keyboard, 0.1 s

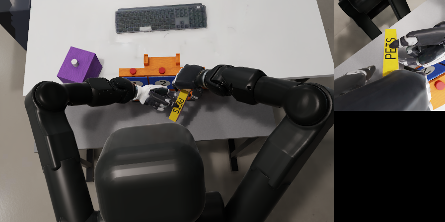R 44 886 343, -8 97 -22, -85 5 52, 49, tips -22 83 169, -24 148 176, -27 102 120, -46 104 116, -64 103 111. L 27 930 322, 86 -1 -50, 35 74 58, 26, tips -6 91 165, -5 139 175, 7 100 122, 26 105 118, 44 108 116. Camera 1146, -2 95 31, 100 2 0

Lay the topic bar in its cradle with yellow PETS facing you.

R> d4 r3 s1 k2 e2 j2 z7 L> a3 r3 w2 i1 q2 l2 x26
